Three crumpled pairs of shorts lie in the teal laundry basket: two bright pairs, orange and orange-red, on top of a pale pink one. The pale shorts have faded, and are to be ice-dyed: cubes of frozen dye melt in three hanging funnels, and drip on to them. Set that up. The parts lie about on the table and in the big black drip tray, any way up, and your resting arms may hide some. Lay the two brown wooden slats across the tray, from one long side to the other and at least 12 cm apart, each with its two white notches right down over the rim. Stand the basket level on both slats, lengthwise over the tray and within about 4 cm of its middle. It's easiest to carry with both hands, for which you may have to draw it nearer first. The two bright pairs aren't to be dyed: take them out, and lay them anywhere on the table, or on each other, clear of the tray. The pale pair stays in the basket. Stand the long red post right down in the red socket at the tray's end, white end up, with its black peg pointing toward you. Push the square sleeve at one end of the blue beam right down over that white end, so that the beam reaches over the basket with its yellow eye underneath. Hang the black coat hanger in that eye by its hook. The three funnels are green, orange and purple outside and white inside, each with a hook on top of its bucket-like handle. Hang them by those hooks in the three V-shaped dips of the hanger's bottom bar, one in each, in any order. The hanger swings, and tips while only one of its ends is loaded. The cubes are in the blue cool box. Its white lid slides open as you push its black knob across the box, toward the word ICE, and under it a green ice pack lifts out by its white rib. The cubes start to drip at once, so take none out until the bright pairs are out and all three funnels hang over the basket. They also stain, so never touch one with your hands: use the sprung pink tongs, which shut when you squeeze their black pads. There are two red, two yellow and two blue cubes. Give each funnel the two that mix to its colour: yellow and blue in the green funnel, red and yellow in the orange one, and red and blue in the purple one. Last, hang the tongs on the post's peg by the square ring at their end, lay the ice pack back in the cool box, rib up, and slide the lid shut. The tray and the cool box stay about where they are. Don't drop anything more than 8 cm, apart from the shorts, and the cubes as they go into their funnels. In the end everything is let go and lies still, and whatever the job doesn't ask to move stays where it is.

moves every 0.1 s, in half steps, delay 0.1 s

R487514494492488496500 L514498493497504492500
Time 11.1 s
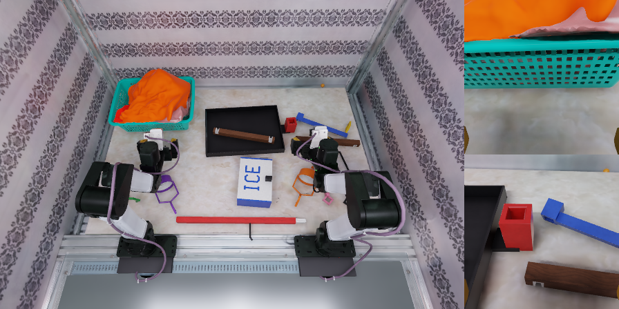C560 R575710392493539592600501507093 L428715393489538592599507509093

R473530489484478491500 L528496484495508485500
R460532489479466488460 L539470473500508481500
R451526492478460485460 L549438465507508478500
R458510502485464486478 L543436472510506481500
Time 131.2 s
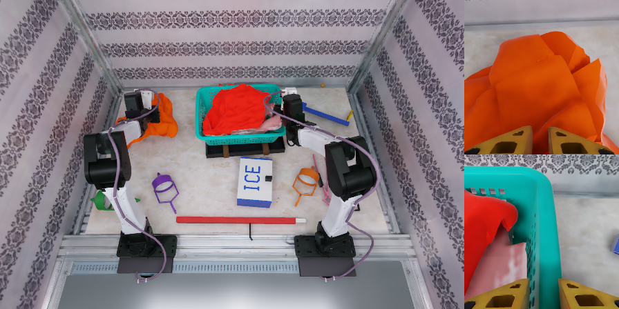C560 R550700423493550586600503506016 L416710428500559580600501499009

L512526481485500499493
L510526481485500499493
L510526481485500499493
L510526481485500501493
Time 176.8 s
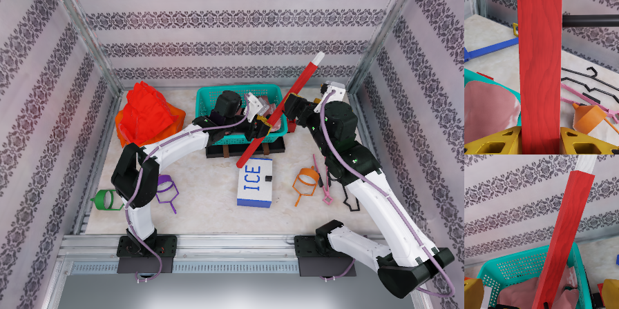C560 R553636377483521596593537508074 L534677384590537523533476409020

L528422524521516465490
L522424520521514469490
L521428518519514470490
L519432517519516470490
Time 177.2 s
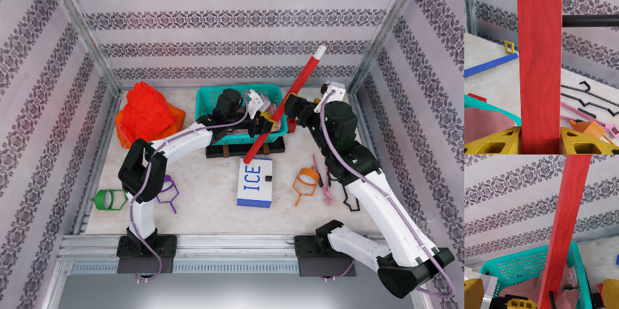C560 R553636377483521596593537508074 L538676386594528519526475407020

L519438519519516470490
L515442518518514472490
L511440513517510477490
L505438509519508481490
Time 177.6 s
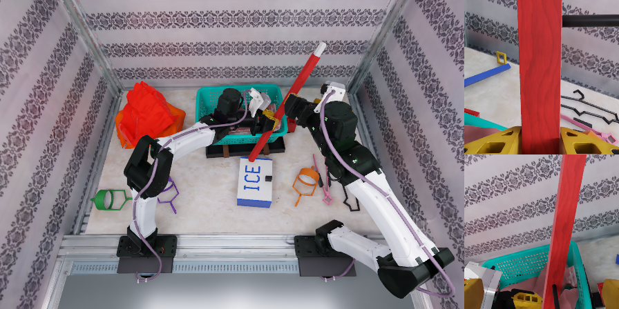C560 R553637377483522596593536508074 L540676387597522515520473406020

L503440509519504483490
L503444509518504485490
L503446509516504486490
L501454508515502488490
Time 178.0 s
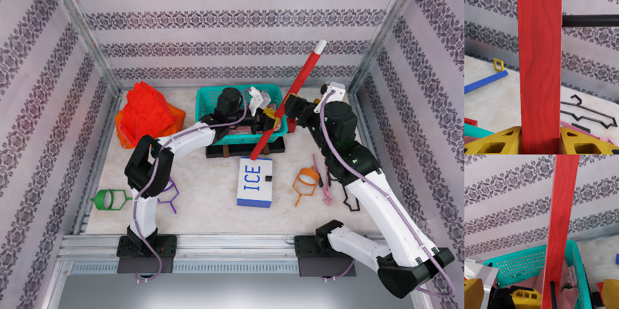C560 R553637377483522596593536508074 L540673388597518514518475405020

L500468506510502492490
L501488502
hold
hold
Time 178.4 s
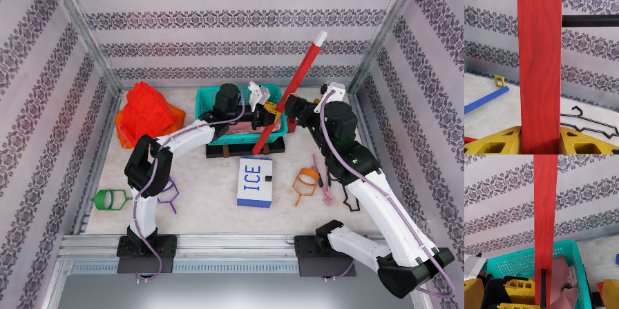C560 R553637377483522596593536508074 L541667389598512514516480403020

L501506502
L501506502
L501504502
hold
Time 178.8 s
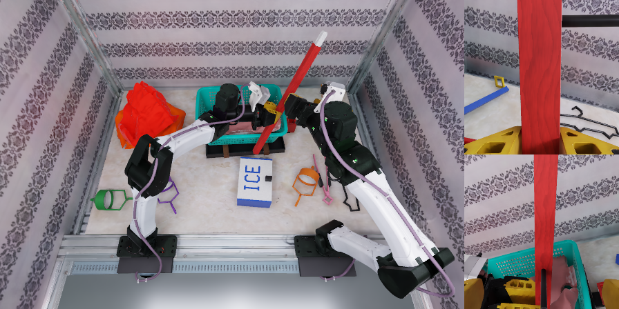C560 R553637377483522596593536508074 L541668389598513514516480403020

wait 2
L499504498
L499504498
R493492522504498501500 L500504500
R485486541509494501500
R484492561507496502500 L500504500
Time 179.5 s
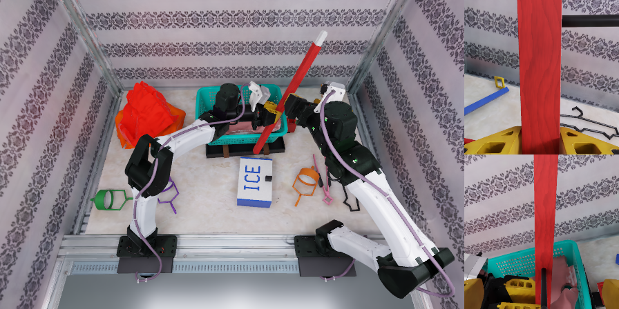C560 R552637378483522596593537508074 L541668389598512514516480403020

R486496575506498500500
R487490570508500499500 L500504500
R490476561511500502500
R489462553516498503500
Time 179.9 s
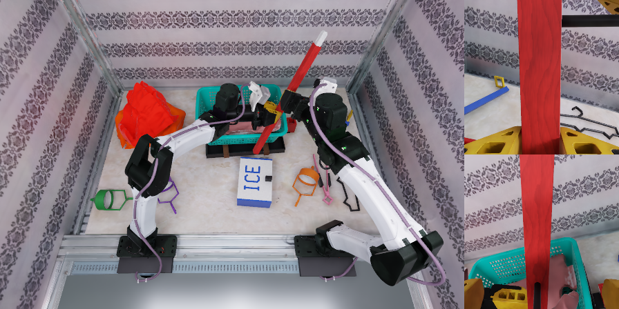C560 R551644387483527595593536506074 L541668389598513514516480403020

R492454549518498502500
R492454543518498502500
R493460539515500501500
R495464534513500500500
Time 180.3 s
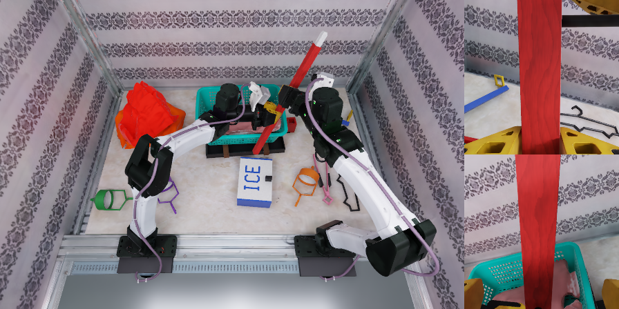C560 R550644392483526595593537507074 L541668389598513513516479403020

R497468533511502500500
R499468532510502499500
R499472532510502499500
R500470530510502499500
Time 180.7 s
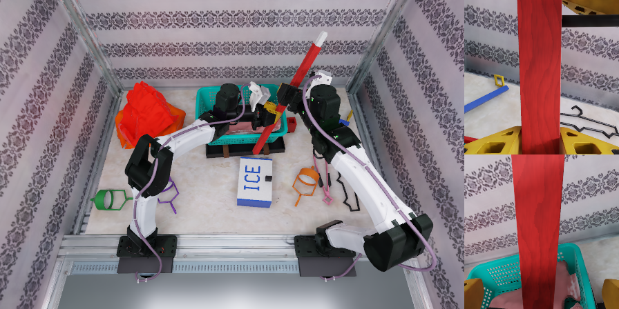C560 R550644394484527595593537506074 L541668389598513513516479403020

R499468526511500500500
R499464522513500500500
R498462520513500500500
R496464518513500500500
